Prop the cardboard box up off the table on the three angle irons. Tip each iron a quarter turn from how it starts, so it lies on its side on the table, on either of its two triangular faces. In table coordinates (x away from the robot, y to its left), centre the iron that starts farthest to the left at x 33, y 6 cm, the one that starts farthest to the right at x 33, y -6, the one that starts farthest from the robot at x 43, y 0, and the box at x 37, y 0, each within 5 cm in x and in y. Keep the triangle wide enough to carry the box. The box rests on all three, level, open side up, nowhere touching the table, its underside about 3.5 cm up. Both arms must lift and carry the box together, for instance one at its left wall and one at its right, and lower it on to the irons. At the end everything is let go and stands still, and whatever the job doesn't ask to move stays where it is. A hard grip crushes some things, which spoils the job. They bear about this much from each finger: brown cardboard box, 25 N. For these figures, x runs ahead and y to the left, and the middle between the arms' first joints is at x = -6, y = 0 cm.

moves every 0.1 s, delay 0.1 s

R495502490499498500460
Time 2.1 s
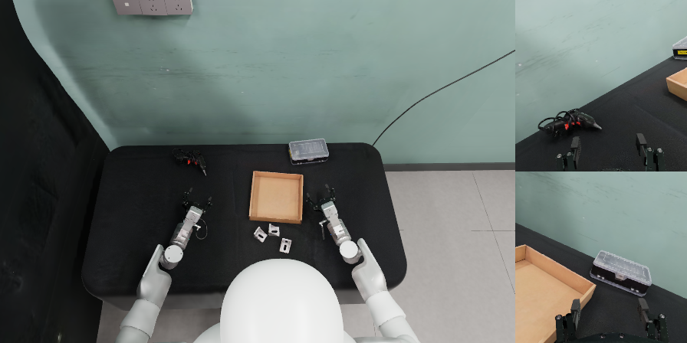C560 R563794403467509594589469534070e608767267 L451796398527511596590532471070e416766260

R490503480497495500460
R487506474495493499466
R487506473495491499485
R486506471495491499494
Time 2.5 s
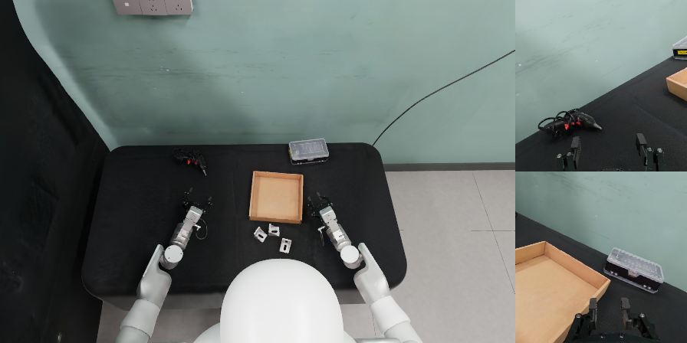C560 R560795397462512592587470540030e611766263 L451796398527511596590532471070e416766260

R487506471495491499500
R486506471495490499500
R487506471494491499500
R486507472494491499500
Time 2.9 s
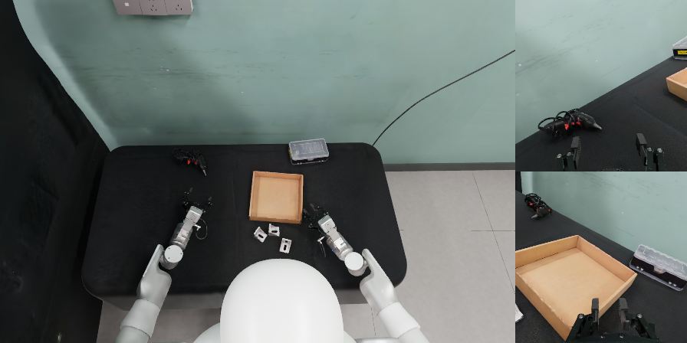C560 R553797384449520584579473555024e617761258 L451796398527511596590532471070e416766260

R486506472495490499500
R488506475495490499500
R489506477494491499500
R491505480494491500500
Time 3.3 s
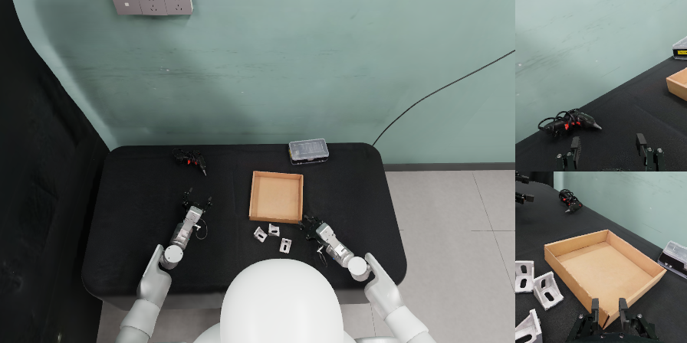C560 R548799374438526574570477567024e621757256 L451796398527511596590532471070e416766260

R491504481495491500500
R493504485495491499500
R493503486495490499500
R495502489495491499500
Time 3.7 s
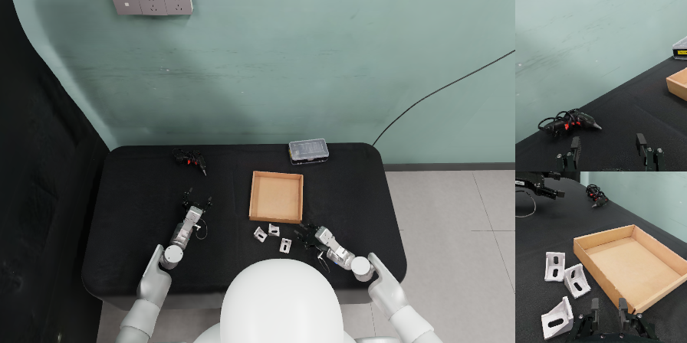C560 R544801366429532562560482578024e624754257 L451796398527511596590532471070e416766260

R496503490495491499500
R496502491495491499500
R497502492495491499500
R497502493495491499500
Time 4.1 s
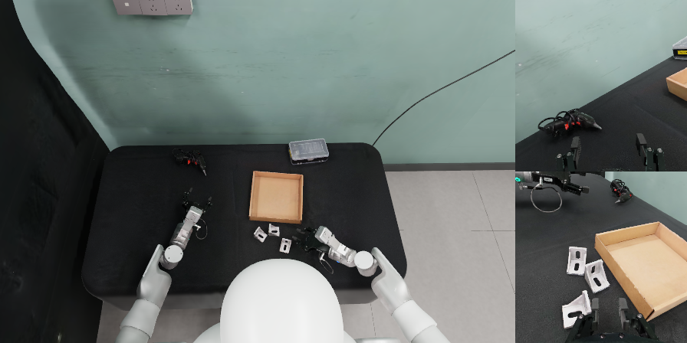C560 R541802361421537550549488586024e625753260 L451796398527511596590532471070e416766260

R498502494495492499500
R499501497497495500500
R499501497498496500500
R497501494497495500500
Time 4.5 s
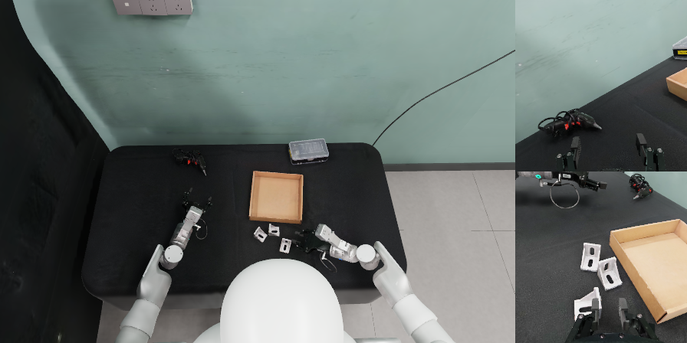C560 R541803359417540539540493591024e625752263 L451796398527511596590532471070e416766260

R497500496498496500500
R497501496498497500500
R496502494498496500500
R497501497
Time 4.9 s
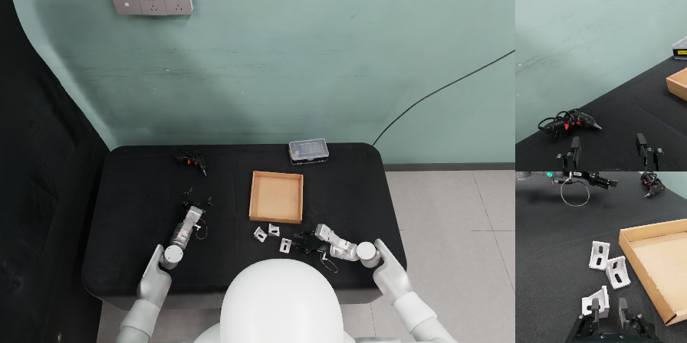C560 R540804357415542533534496594024e625752264 L451796398527511596590532471070e416766260

hold
hold
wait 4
R497502501
R495504503
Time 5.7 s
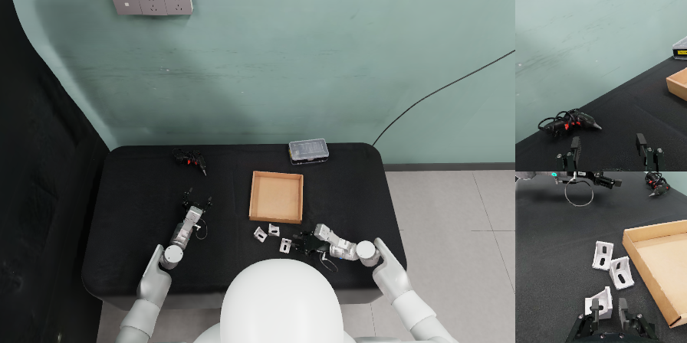C560 R539804356415542531533496594024e624752265 L451796398527511596590532471070e416766260

R493505504
R494505504
R494505504
R494506504
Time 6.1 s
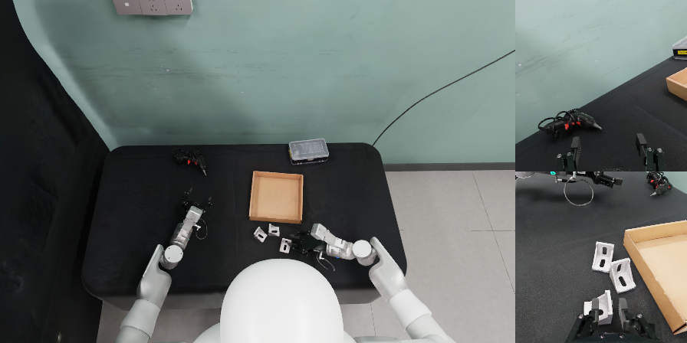C560 R536806358415542531533496594024e622754267 L451796398527511596590532471070e416766260

R494506504
R495505503
R497503502
R497503502
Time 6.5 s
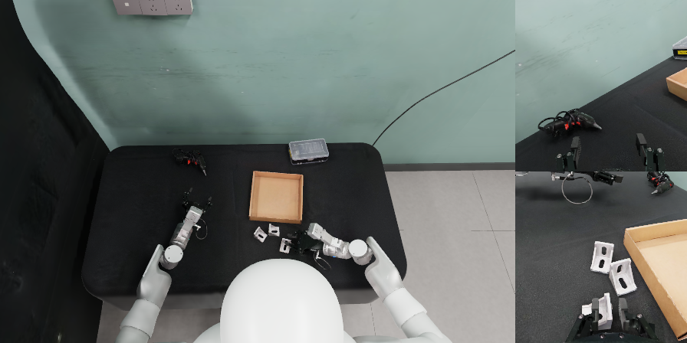C560 R534808359415542531533497594024e620756268 L451796398527511596590532471070e416766260

R496505503
R497504502
R497504502
R497505502
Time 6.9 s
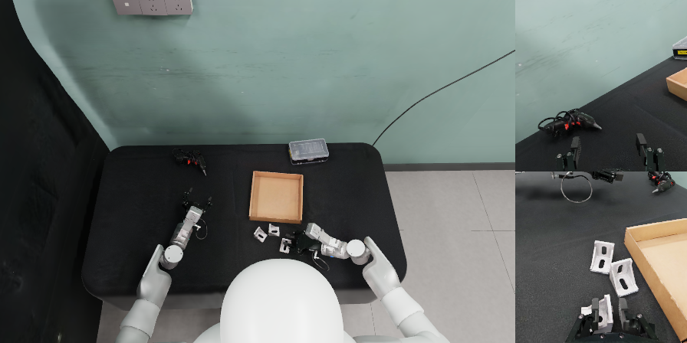C560 R533810359415542531533497594024e619757269 L451796398527511596590532471070e416766260

R498503501
hold
hold
hold
R500500501500500500476
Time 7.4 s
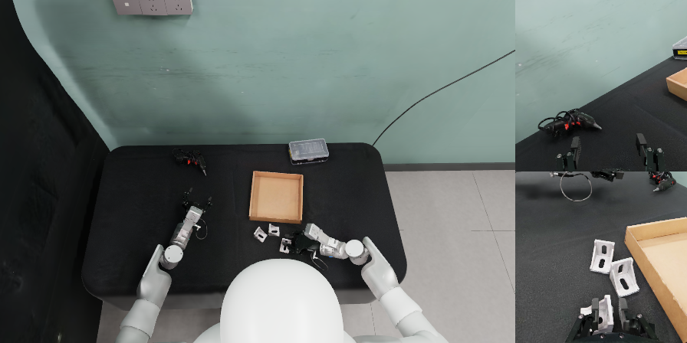C560 R532811359415542531533497594024e618758269 L451796398527511596590532471070e416766260

R500500501500500500475
R500500500500500500486
R500500500500500500494
R500500500500500500494
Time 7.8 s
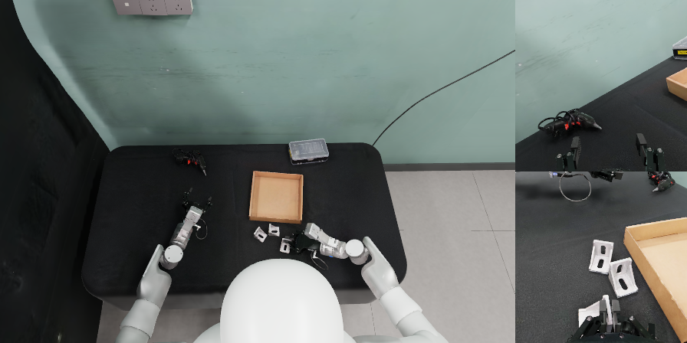C560 R532811360415542531533496594007e618758269 L451796398527511596590532471070e416766260

R500500500500500500494
R500496500
R500492500
R501490500501498495494
R502490501502497491494
R499489500503494487494
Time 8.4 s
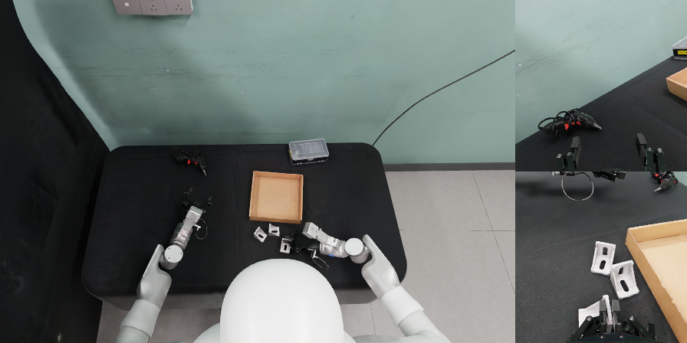C560 R532809359416546530531495595007e620756270 L451796398527511596590532471070e416766260

R497491499503493484494
R495491498504493484494
R493493497504492484494
R492496496504492483494
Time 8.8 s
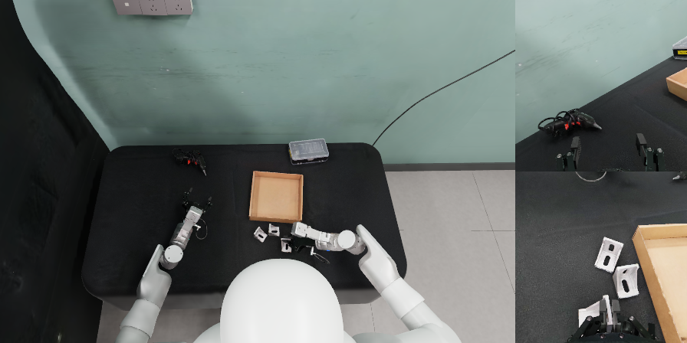C560 R531806358426563524519485597007e621753275 L451796398527511596590532471070e416766260

R492496497504492484494
R490496495503492484494
R490497496504493484494
R488497496504492484494
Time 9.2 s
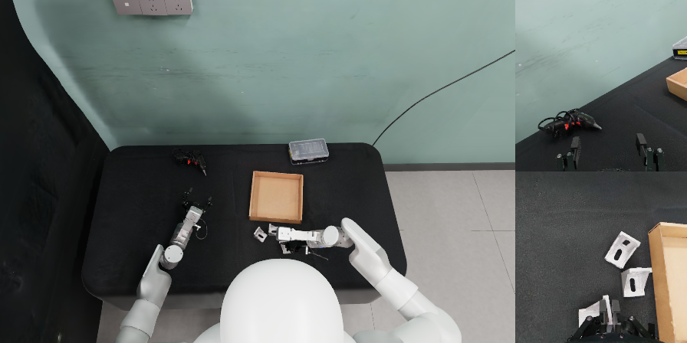C560 R529807356442579520504478597007e619750283 L451796398527511596590532471070e416766260

R489498495503492484494
R489498497504492484494
R490499496504492484494
R490500496503492484494
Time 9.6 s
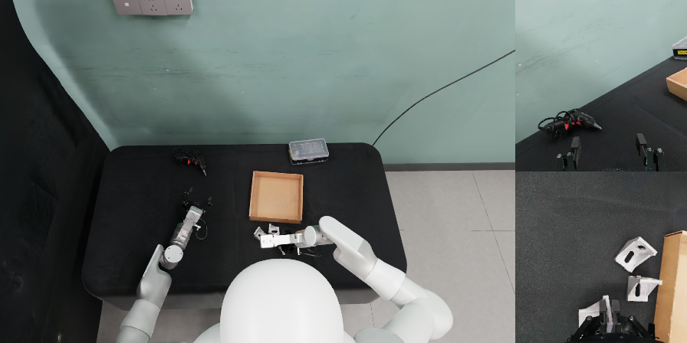C560 R526807354460590519488474596007e614748293 L451796398527511596590532471070e416766260

R490500496503492484494
R491501497504492484494
R491503498504492484494e478476533
R493505498503492483494e475472535
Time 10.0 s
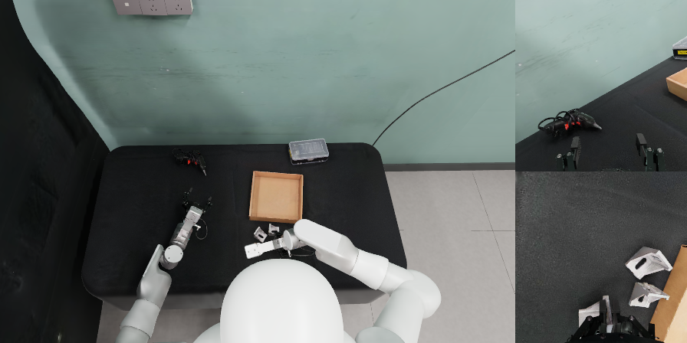C560 R523809352480596520472475593007e606743304 L451796398527511596590532471070e416766260

R496504501504492482494
R496505501504492483494
R497507500504492483494
R499508501504492483494e464472524
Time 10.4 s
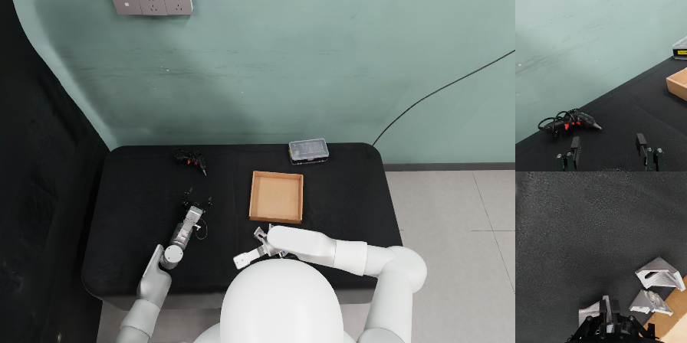C560 R522812351502597523456480588007e595734315 L451796398527511596590532471070e416766260

R499507502503493484494e462470522
R501501506503495489494
R500502502502496492494
R501506501502496491494
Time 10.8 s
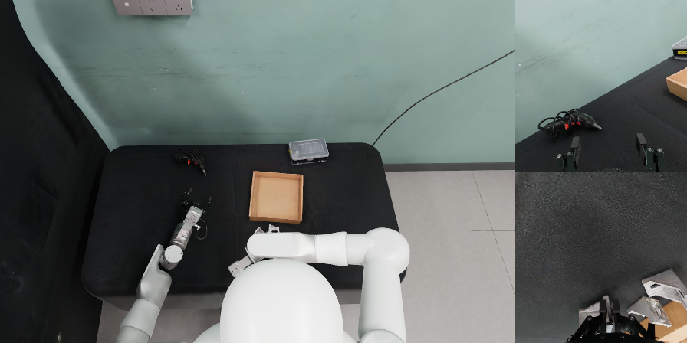C560 R521814351518594527446486583007e583726322 L451796398527511596590532471070e416766260

R499505501502496491494e473483508
R500504501502497493494e474481507
R501503504503497493494
R501503502501499495494
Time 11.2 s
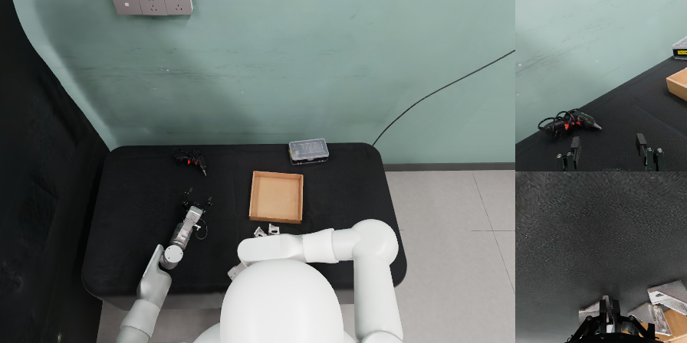C560 R522817351527591531440491580007e574721324 L451796398527511596590532471070e416766260

hold
hold
hold
hold
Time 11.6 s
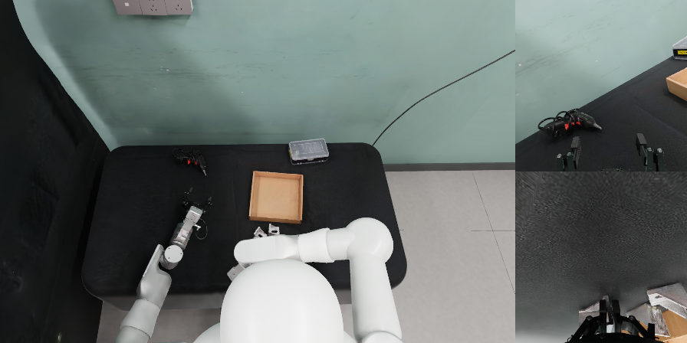C560 R521817352529590531440492579007e571721324 L451796398527511596590532471070e416766260

R501501500500500500518
R501501500500500500518
R501501499500500500514
hold
hold
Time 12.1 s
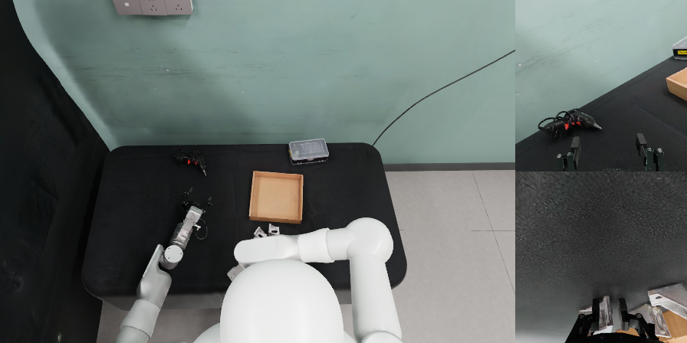C560 R522817352530590531439492579023e571720325 L451796398527511596590532471070e416766260

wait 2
R497490497
R493480493
R489472496501498500500
R487470498501496499500e487466503
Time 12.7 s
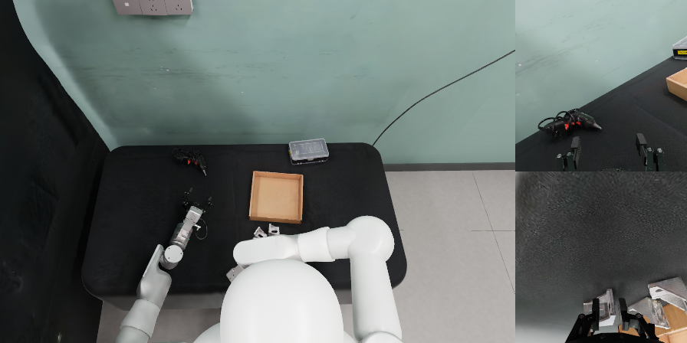C560 R521813350530590531440493579023e571717325 L451796398527511596590532471070e416766260

R486477506501495499500e482467502
R486482517503493498500
R488490518502493497500
R487495516501493497500
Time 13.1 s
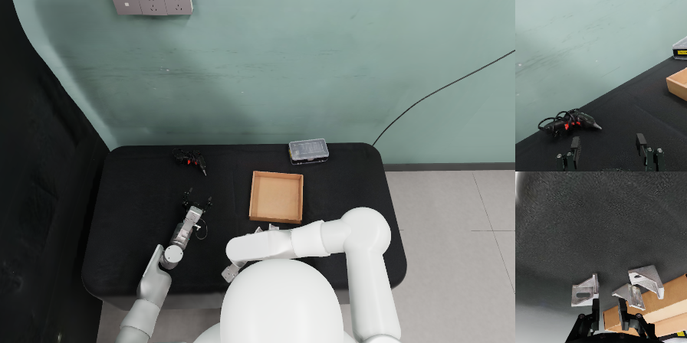C560 R516805352529590534434493575023e565708326 L451796398527511596590532471070e416766260

R488498514501494497500e480488498
R489498513501494497500e480487497
R491497514502493497500
R492499512502493498500
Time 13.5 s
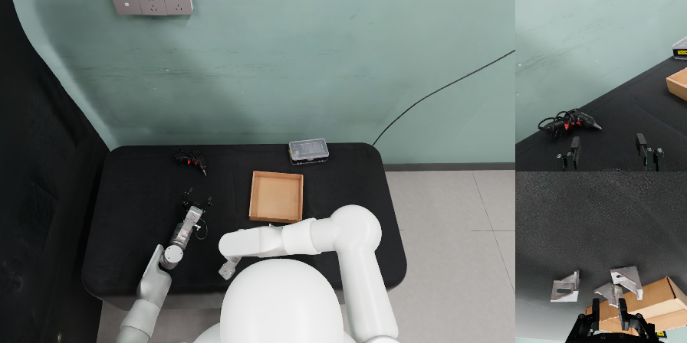C560 R511805357530588537427496569023e558705325 L451796398527511596590532471070e416766260

R492499510502493497500
R492499509501494497500
R492500509501494497500
R494500509501494498500
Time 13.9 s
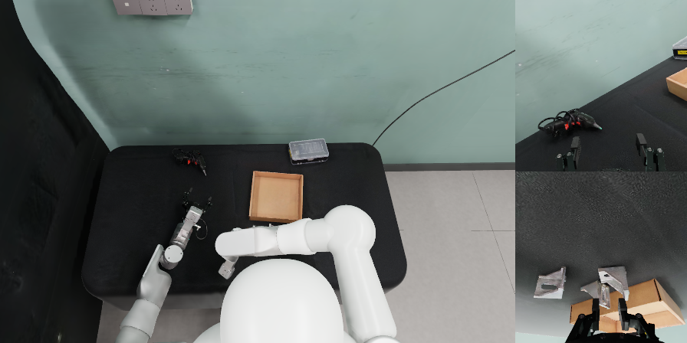C560 R509805361529587540421498562023e555704324 L451796398527511596590532471070e416766260

R495500505501496499500
R496501504501497499500e493498498
R494501505501496498500
R495500506501496498500
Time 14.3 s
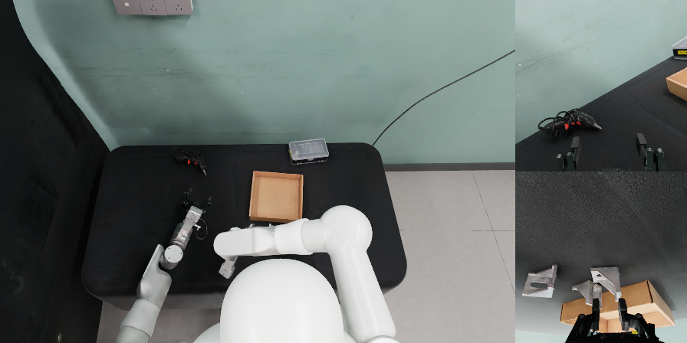C560 R507806363529586543418499557023e553704324 L451796398527511596590532471070e416766260

R495500506501497499500
R495501506501497499500
R496501503
R497500499
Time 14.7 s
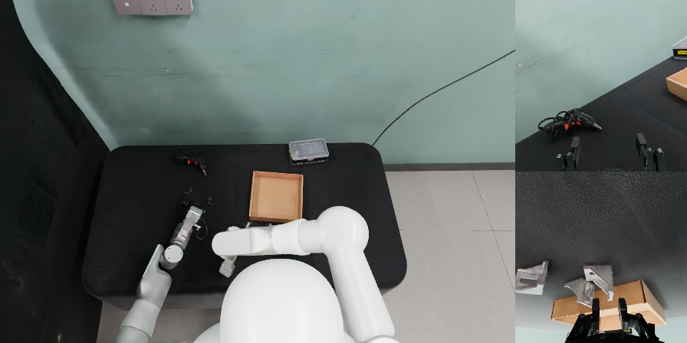C560 R506806365529585545416500554023e551705324 L451796398527511596590532471070e416766260

R497499500
R498499500
R498499500
R498499500
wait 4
R500503502
R501507504
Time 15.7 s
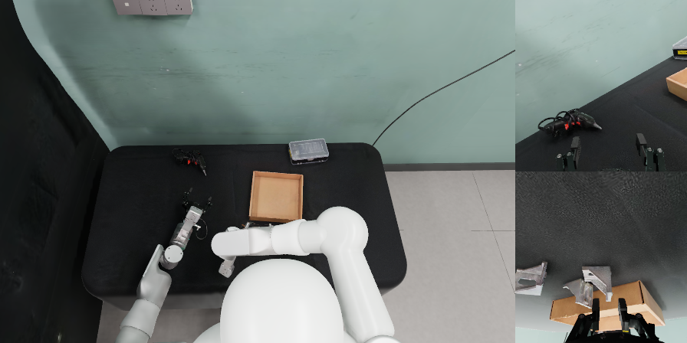C560 R505806365528585545416500554023e551706324 L451796398527511596590532471070e416766260

R502509505
R504510504
R503506503
R502506502
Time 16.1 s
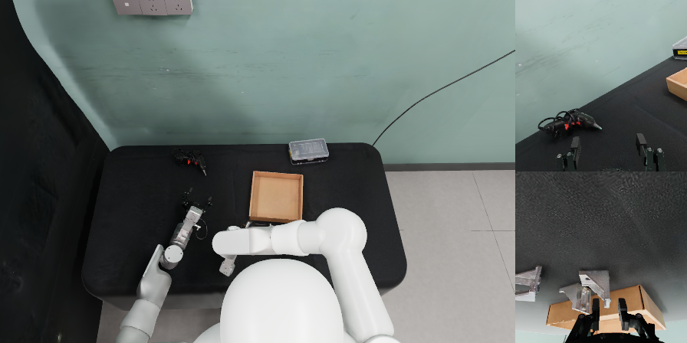C560 R506809367528585545416500554023e551708324 L451796398527511596590532471070e416766260

R502507503
R502508502
R503507502
R502507502
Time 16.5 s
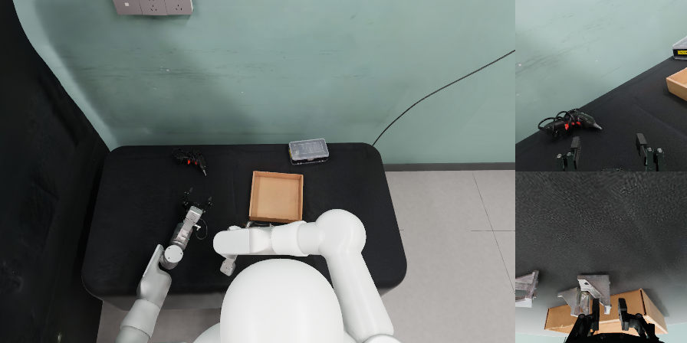C560 R506811368528585545416500554023e551710323 L451796398527511596590532471070e416766260

R502505502e503509500
R502503501e503507500
R502502499
R502501500
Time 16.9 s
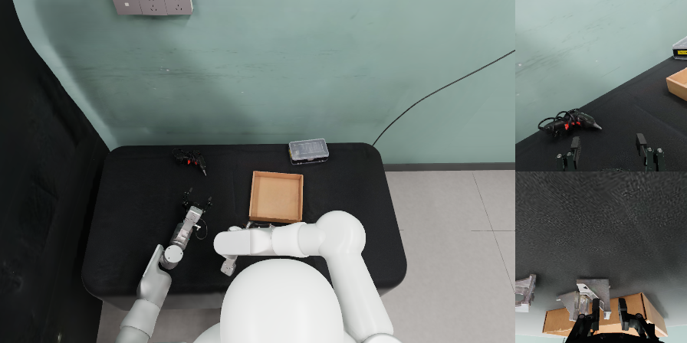C560 R506812368528585545415500553023e552712324 L451796398527511596590532471070e416766260

hold
hold
hold
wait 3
R500500500500501500477
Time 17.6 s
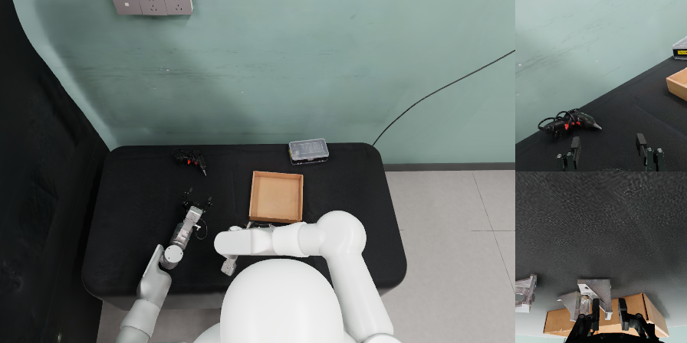C560 R507813368528585545416500554023e552712324 L451796398527511596590532471070e416766260

R500500500500501500477
R500500500500500500487
R499500500500500500495
R499500500500500500494
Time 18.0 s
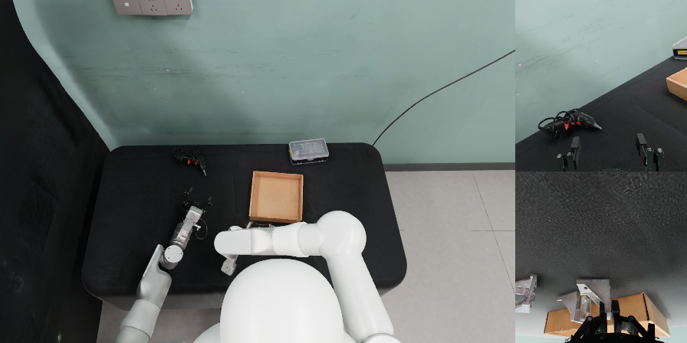C560 R507813368529585545416500554006e552712324 L451796398527511596590532471070e416766260

R499500500500500500494
R500496500
R500493500
R500490501499503504494
R501490501497505508494
R501490501496508512494
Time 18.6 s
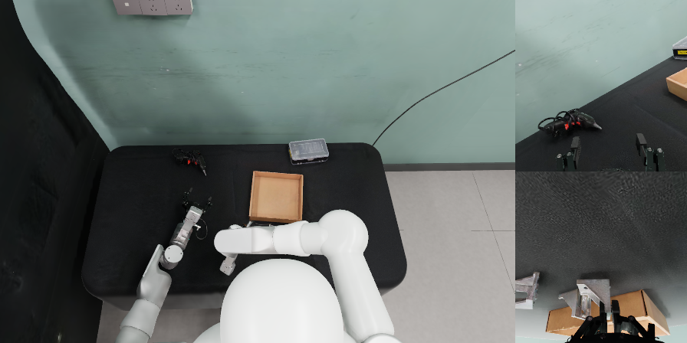C560 R506810368526587542417498556006e554711324 L451796398527511596590532471070e416766260

R500491500495510515494
R500493498495511516494
R500494496495511516494
R499497493494511515494
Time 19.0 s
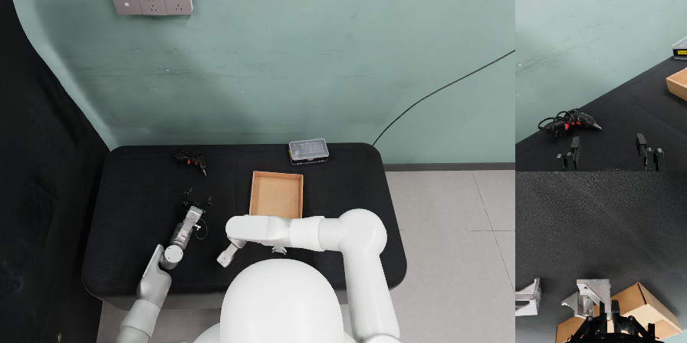C560 R505807367513593534427486567006e566711325 L451796398527511596590532471070e416766260

R499498493494511515494
R499499492495511516494
R499500492495511516494
R499501491494510516494
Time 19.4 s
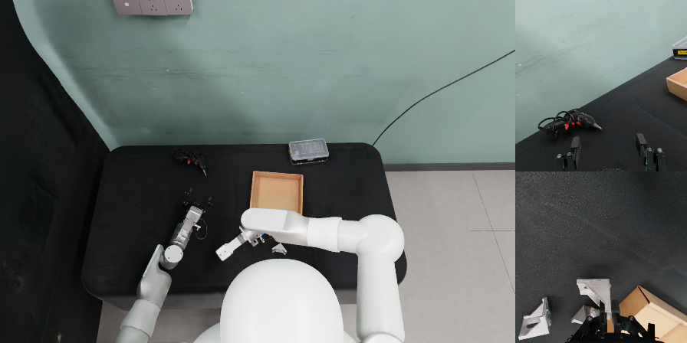C560 R504806363495597526442476578006e578716325 L451796398527511596590532471070e416766260

R499501491494510516494
R500501492494511516494
R500502492494511515494
R500502492494511515494
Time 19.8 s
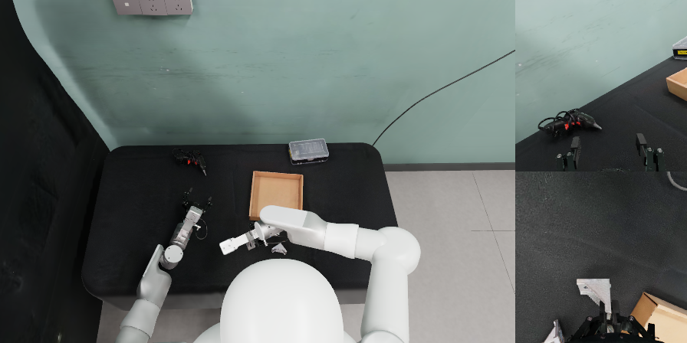C560 R502806360476595520460472587006e590723321 L451796398527511596590532471070e416766260

R499503491494511516494
R500504492494511516494
R500505491494510515494
R500505492494510515494
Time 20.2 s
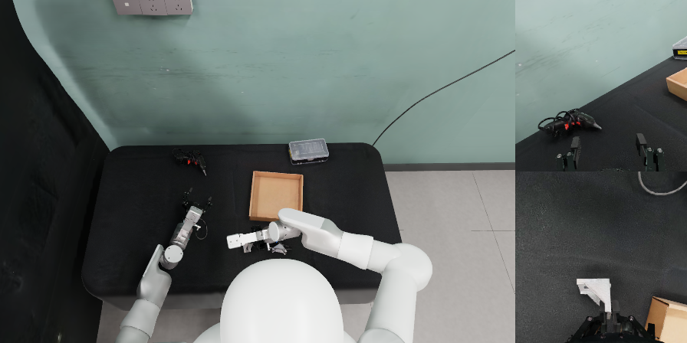C560 R501807357458589517481473594006e600733314 L451796398527511596590532471070e416766260

R499506493494511516494
R500508495494511516494
R501509494494510515494
R502510496494510515494
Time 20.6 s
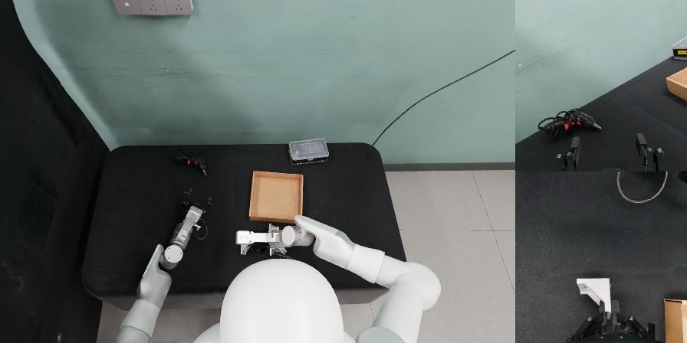C560 R500808354441579518500478598006e607741305 L451796398527511596590532471070e416766260

R502510498494511515494
R503511500494511515494
R503511500494510514494
R504509500496507508494
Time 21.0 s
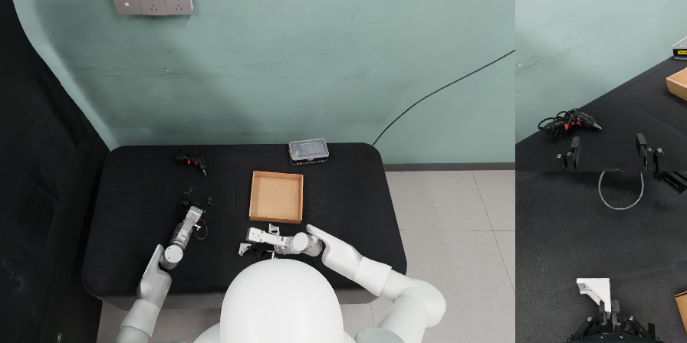C560 R499811354427565521518488598006e611748296 L451796398527511596590532471070e416766260

R503507500497506507494
R501506501497506510494
R503508500497505507494
R503508500498505505494
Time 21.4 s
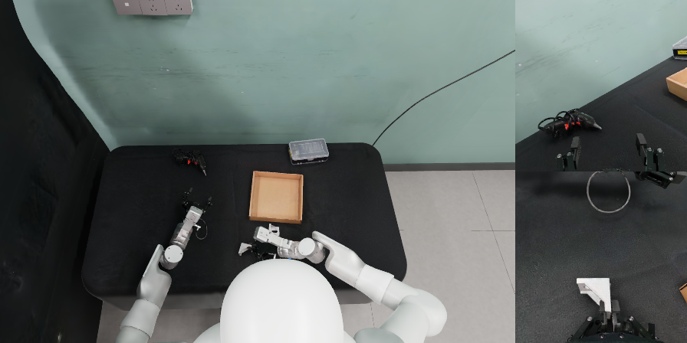C560 R499814354421557525527496596006e612752292 L451796398527511596590532471070e416766260

R502506501498504506494
R503506500498503503494
R502503501
hold
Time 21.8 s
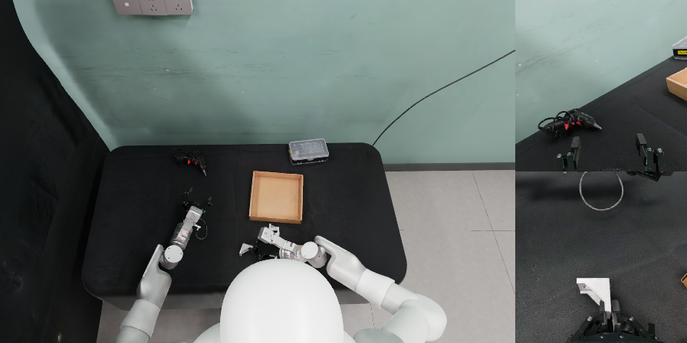C560 R500816354420553527532500595006e612753289 L451796398527511596590532471070e416766260

hold
hold
R500500500500500500519
R500500500500500500519
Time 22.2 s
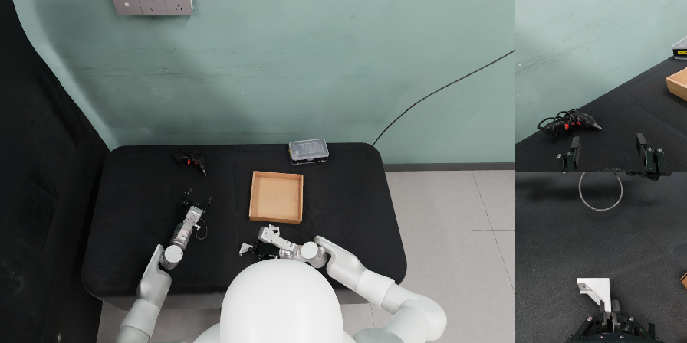C560 R500816354420553527532500595007e612753289 L451796398527511596590532471070e416766260

R500500500500500500515
hold
hold
hold
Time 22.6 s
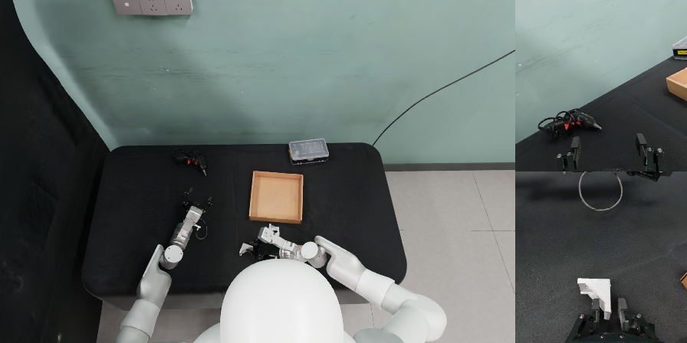C560 R500816354420553527532500595023e612753289 L451796398527511596590532471070e416766260

hold
R503498499
R506496498
R509496498502497496500
R509497497505494493500
R508495498508490490500
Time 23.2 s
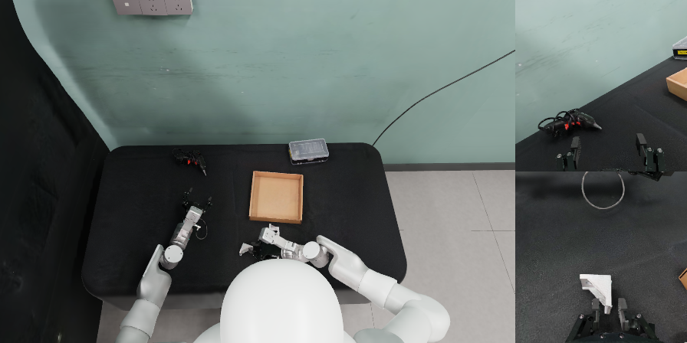C560 R502814353421555526530497596023e614752289 L451796398527511596590532471070e416766260

R508496497509488487500
R508495500510488487500
R508495499510488487500
R509495499510488486500
